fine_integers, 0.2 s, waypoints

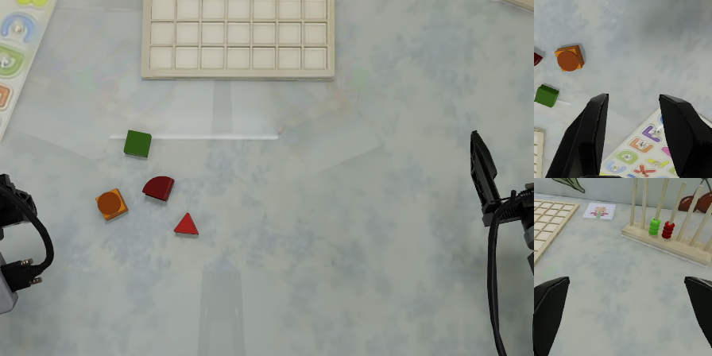R 275 -232 110, 93 19 -32, 20 -98 -1, 82. L 182 254 106, -2 0 -100, -30 95 0, 36. Camera 151 5 686, 13 1 -99, 3 -100 0
27454,-23221,10992,-24418,-2335,-17598,8180,18250,25442,10592,4774,-30879,-30,3635

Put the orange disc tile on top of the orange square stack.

27452,-23238,10982,-24429,-2312,-17602,8180,18297,26413,10854,4895,-30970,-10,3656
